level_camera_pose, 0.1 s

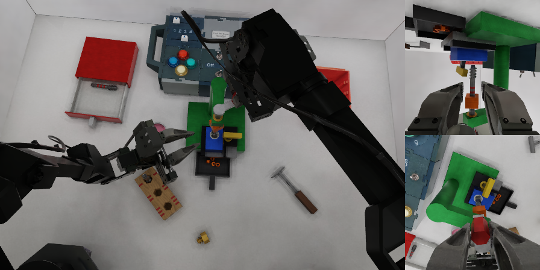R 77 519 237, 0 100 1, 35 1 -94, 20. L -15 673 192, 87 29 40, -42 2 91, 26. Camera 774, 1 96 29, 100 -1 0
R519630309500600501535501406020 L496668298587529540458502591026

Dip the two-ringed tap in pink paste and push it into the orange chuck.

R519633309500600501535501406000 L495667298587528541457501591027
